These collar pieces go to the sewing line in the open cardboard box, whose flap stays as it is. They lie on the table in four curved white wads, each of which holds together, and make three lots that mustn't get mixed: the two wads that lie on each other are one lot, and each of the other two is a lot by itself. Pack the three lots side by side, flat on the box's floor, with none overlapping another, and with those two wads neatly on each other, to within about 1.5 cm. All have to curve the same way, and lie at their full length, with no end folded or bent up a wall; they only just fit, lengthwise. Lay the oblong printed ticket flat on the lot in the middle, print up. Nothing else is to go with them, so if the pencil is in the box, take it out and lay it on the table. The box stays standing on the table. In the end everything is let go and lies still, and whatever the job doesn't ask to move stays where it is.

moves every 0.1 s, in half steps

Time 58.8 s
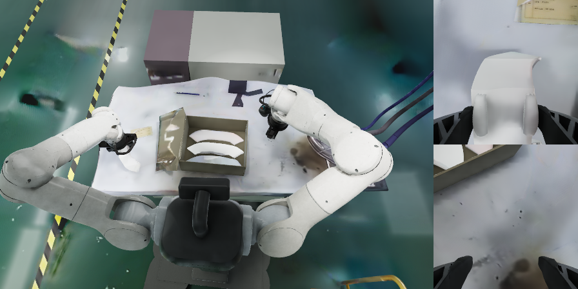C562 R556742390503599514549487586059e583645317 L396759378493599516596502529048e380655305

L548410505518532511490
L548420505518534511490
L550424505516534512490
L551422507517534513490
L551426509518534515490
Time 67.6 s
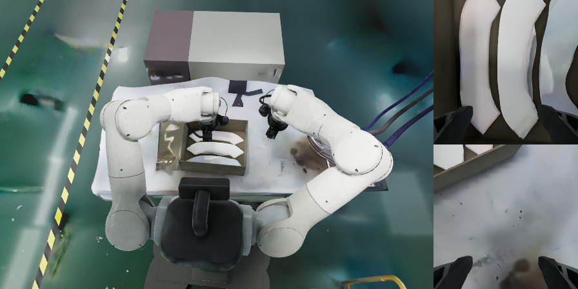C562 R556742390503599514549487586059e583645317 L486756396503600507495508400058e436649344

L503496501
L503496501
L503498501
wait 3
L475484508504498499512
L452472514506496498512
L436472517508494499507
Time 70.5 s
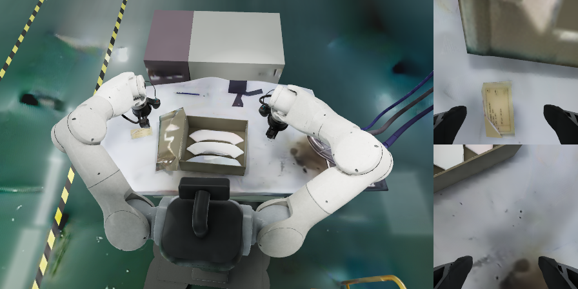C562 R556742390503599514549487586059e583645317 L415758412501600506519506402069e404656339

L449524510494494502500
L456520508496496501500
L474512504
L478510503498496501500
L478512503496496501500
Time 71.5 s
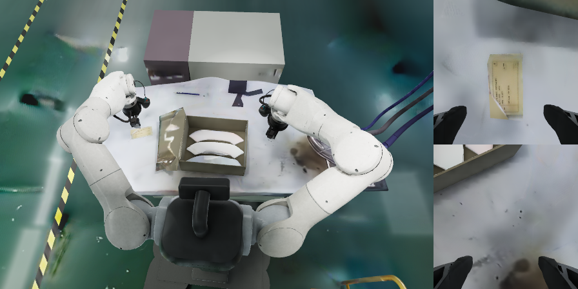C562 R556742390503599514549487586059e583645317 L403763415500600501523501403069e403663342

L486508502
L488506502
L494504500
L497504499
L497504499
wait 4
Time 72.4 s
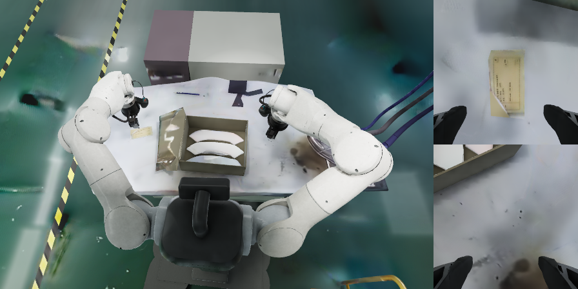C562 R556742390503599514549487586059e583645317 L401764415500600501524501403069e403665343

hold
L497524497
L492546496
L492558494498500501500
L493554498
L497532499
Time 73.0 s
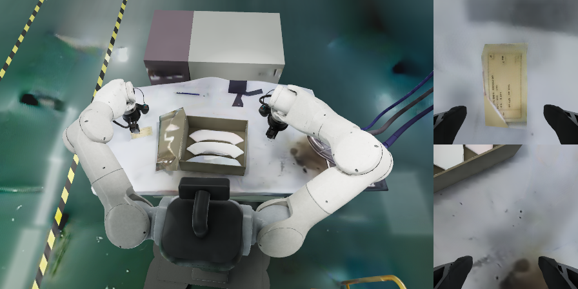C562 R556742390503599514549487586059e583645317 L400775414500600500524500403069e403671345

L500526500
L501528504
L500532500
L501520502
L503516501
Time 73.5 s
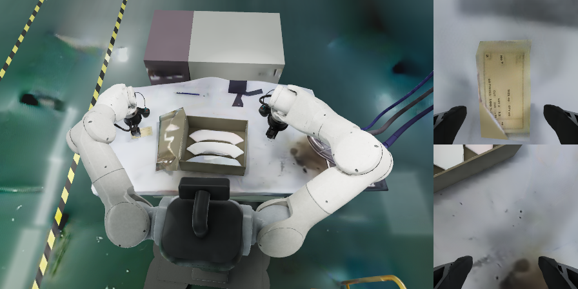C562 R556742390503599514549487586059e583645317 L399782414500600500524500403069e403675347

L503516503
L503514501
L503512501
L503512503
L503514501
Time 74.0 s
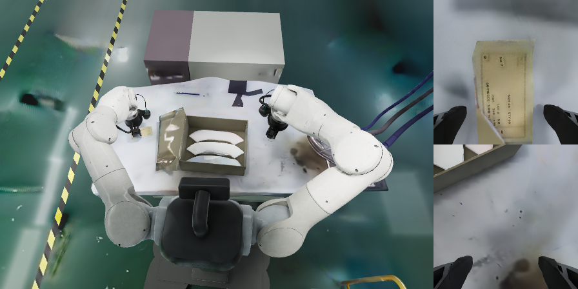C562 R556742390503599514549487586059e583645317 L399785414500600500524500403069e403677347

L503510501
L503504501
L503500503
L503498503
L503500503
hold
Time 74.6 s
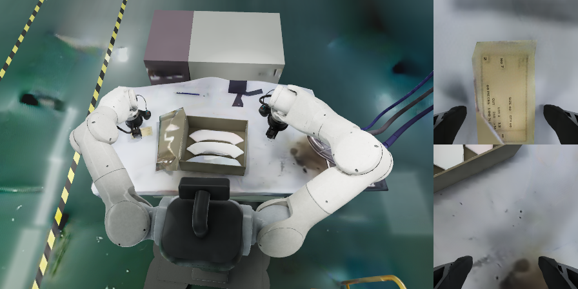C562 R556742390503599514549487586059e583645317 L399786414500600500524500403069e404678348

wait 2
L500504500
L500510500498498501500
L502514499
L500514500
L498510501
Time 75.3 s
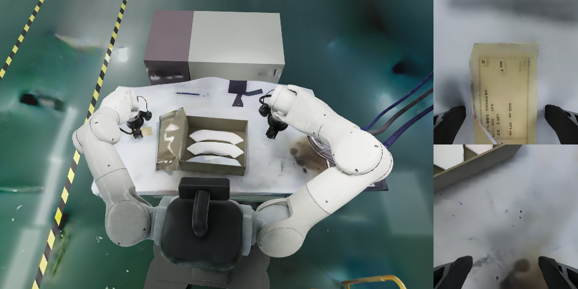C562 R556742390503599514549487586059e583645317 L400789414500600499524499403069e405680349

L498504501
L499504498
L499504498
L499504498
L499504498
L499504498
L499504498
L499504498
L499504498
L499504498
L499504498
L499504498
L499504498
L499504498500500500465
L499504498500500500465
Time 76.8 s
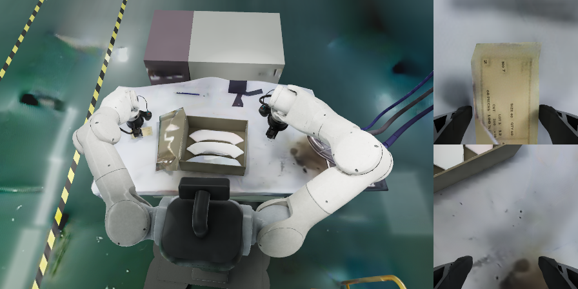C562 R556742390503599514549487586059e583645317 L400789415500600500525500403054e405680349

L499504498500500500477
L499502498500500500484
L499502496500500500484
L499502496500500500484
hold
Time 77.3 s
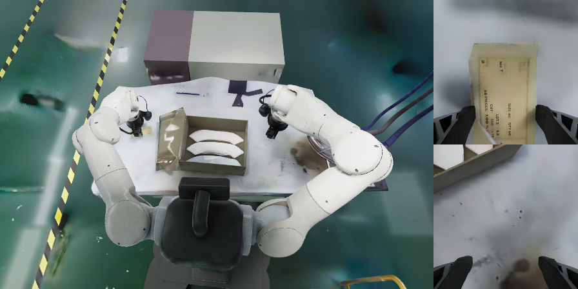C562 R556742390503599514549487586059e583645317 L400788415500600500525500403051e404678348

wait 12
L499456498501500502490
L499410498503500501490
L507384502507500502490
L515390493507502502490
L534404489506504500490
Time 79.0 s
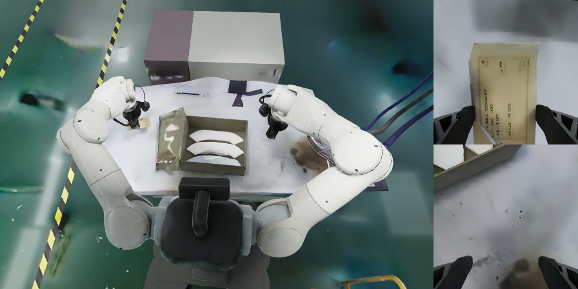C562 R556742390503599514549487586059e583645317 L402766414499600505524505403051e402664341

L546416487507506502490
L553438483507506502490
L552450485509506501490e488468470
L554458485506506500490e489476474
L555456488506506500490
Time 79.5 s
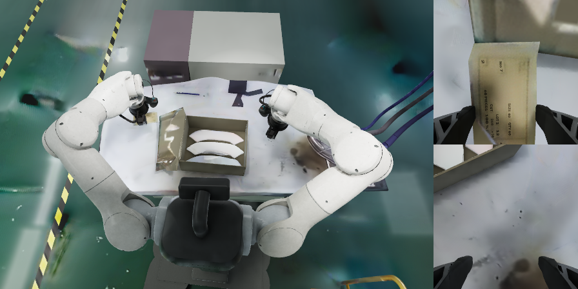C562 R556742390503599514549487586059e583645317 L415751411498599511519511402051e400654334

L533474491
L511492496
hold
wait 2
L521484493502502499490
L545470490504504501490
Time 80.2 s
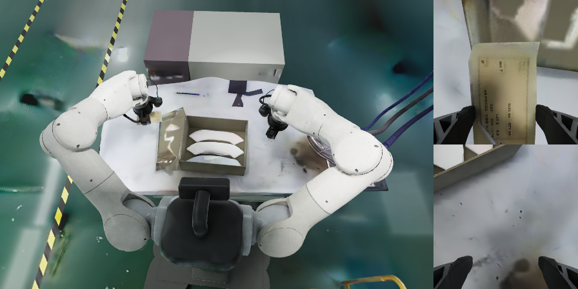C562 R556742390503599514549487586059e583645317 L420747410498599513517513402051e401651332

L561466488506506500490
L565472485504508501490
L567480485504508499490
L569484486504508499490
L566492483502506499490
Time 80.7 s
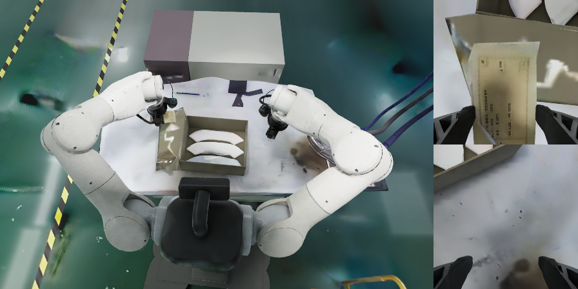C562 R556742390503599514549487586059e583645317 L437742406499598517512517402051e405647331

L568496484499506498490
L568504484497506499490e514506517
L568510484497508499490e515510520
L566518483497508499490
L564520483498506501490
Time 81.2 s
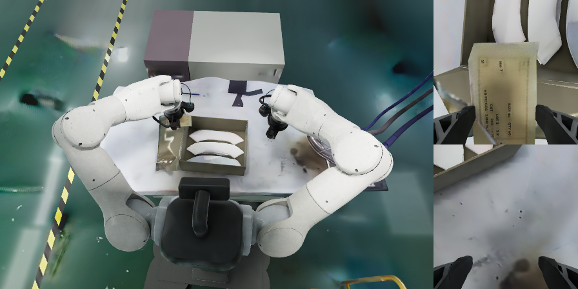C562 R556742390503599514549487586059e583645317 L454744403501599516507516402051e410648335

L562528484496506501490
L560534485494508500490
L554538486494506500490
L551540490494504502490
L551542490492506502490
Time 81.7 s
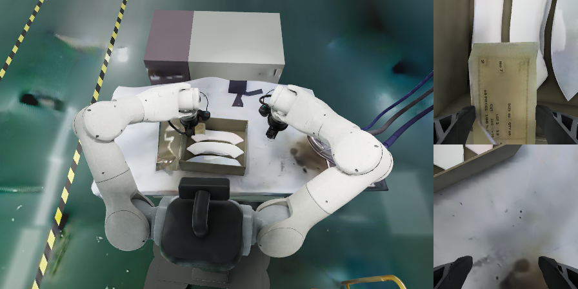C562 R556742390503599514549487586059e583645317 L469753399501599511501511401051e419652343

L553542489492506501490
L553542489494504500490
L551542490494504502490e552520523
L551542490494506500490e556520522
L550542492494506500490
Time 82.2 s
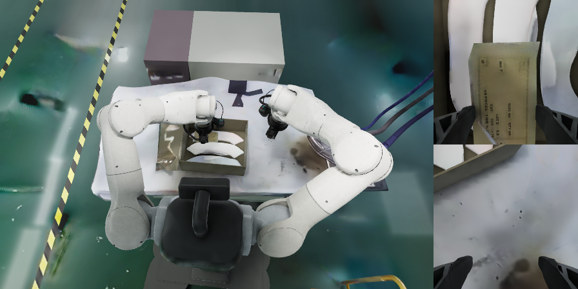C562 R556742390503599514549487586059e583645317 L482764396501600504496504400051e431658349

L548544491494504502490
L549546490494506502490
L528526497
L516528499497502499490
L515536501
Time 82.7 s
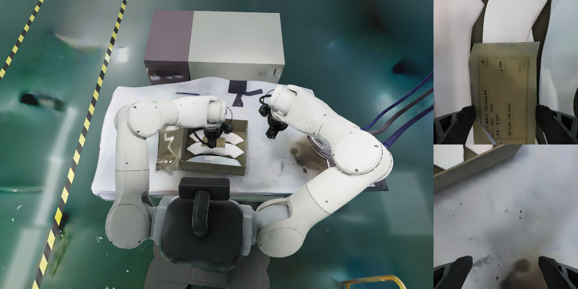C562 R556742390503599514549487586059e583645317 L490774394500600501493501400051e439664353

L513540496
L506520500
L503518501e515506501
L501522502e517506501
L498520501
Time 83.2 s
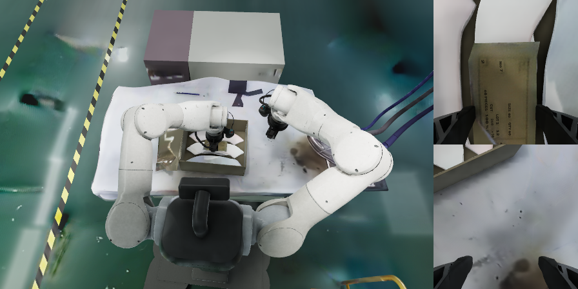C562 R556742390503599514549487586059e583645317 L492780394500600501493501400051e442668354

L500516500
L500514500
L501514502
L501514502
L501514502
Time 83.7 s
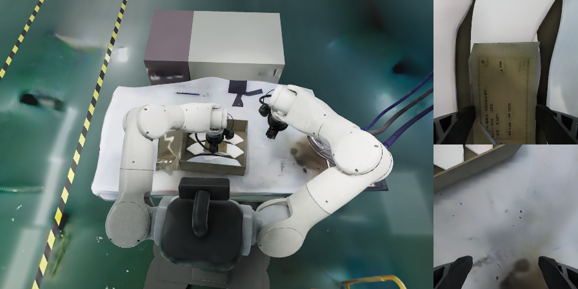C562 R556742390503599514549487586059e583645317 L492784394500600500493500400051e443670355

L500510500
L501504502e512498498
L500502500e512496498
L499498504
L499498503
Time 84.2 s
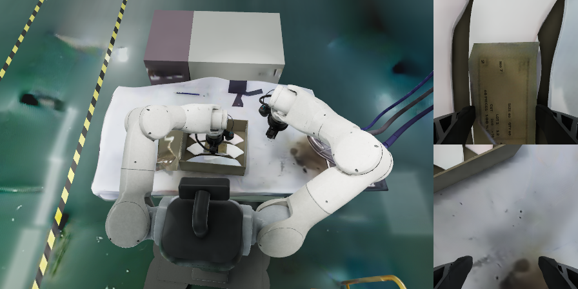C562 R556742390503599514549487586059e583645317 L492785394500600500493500400051e444670355

hold
hold
hold
hold
hold
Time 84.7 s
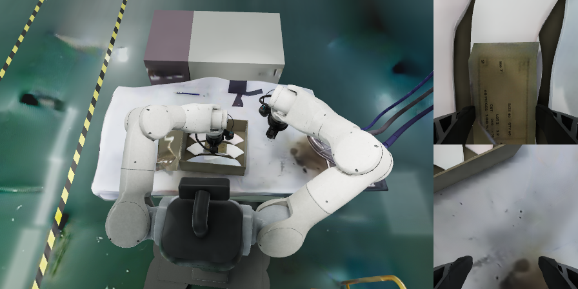C562 R556742390503599514549487586059e583645317 L492785394500600501493501400051e444670355

hold
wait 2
L500500500498500501514
L500500500498500501513
L501500504500500500510
hold
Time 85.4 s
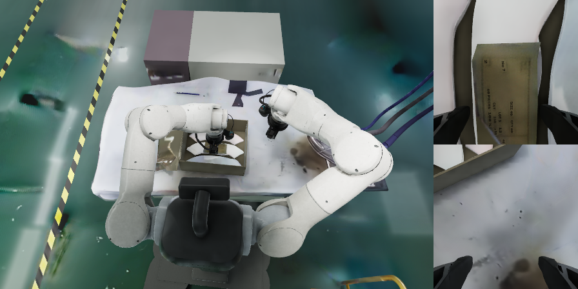C562 R556742390503599514549487586059e583645317 L492785394500600500493500400063e445670355

hold
hold
hold
L499460498
L499420498
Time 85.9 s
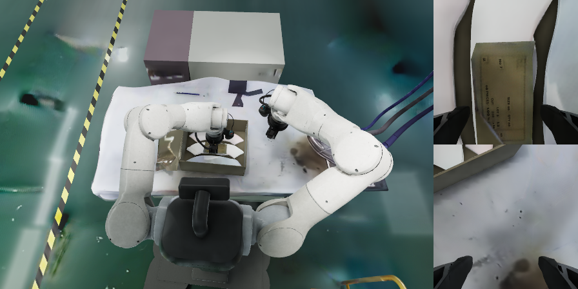C562 R556742390503599514549487586059e583645317 L492780394500600499493499400063e444667354

L501398504
L502402499
L502402499
L501400502
L501400502
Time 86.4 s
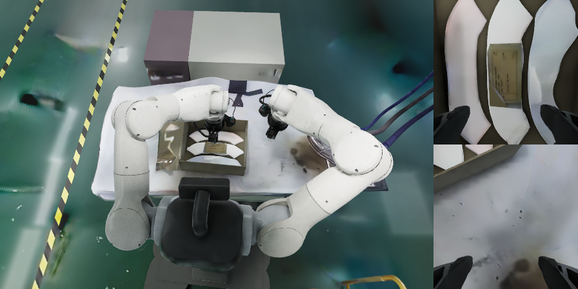C562 R556742390503599514549487586059e583645317 L492757393500600499493499400063e442653347

L501402502
L501400504
L502398506
L502438506
L503480503
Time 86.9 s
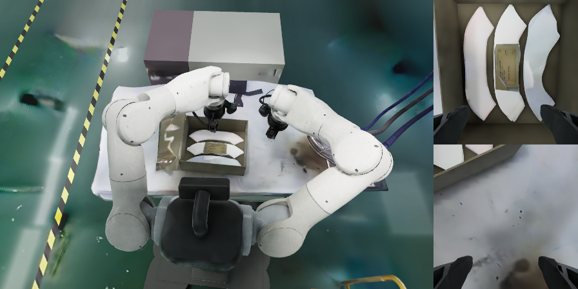C562 R556742390503599514549487586059e583645317 L492735394500600500493500400063e441643340

hold
hold
hold
hold
hold
